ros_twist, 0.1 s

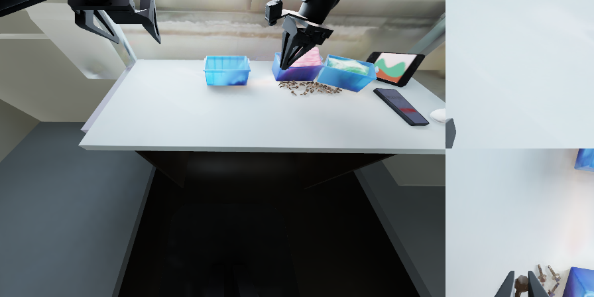R 593 -150 90, -5 19 -98, 98 18 -1, 9. L 596 228 150, 47 1 -88, 0 -100 -1, 99. Base. Camera 218 24 273, 50 0 -87, 0 -100 0

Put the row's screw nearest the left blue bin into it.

right_twist: {linear: {x: 0.059, y: 0.125, z: 0.048}, angular: {x: 0.03, y: 0.07, z: -0.21}}
right_gripper: {position: 0.000}
left_twist: {linear: {x: 0.000, y: 0.000, z: 0.000}, angular: {x: 0.00, y: 0.00, z: 0.00}}
left_gripper: {position: 0.099}
cmd_vel: {linear: {x: 0.000, y: 0.000}, angular: {z: 0.00}}
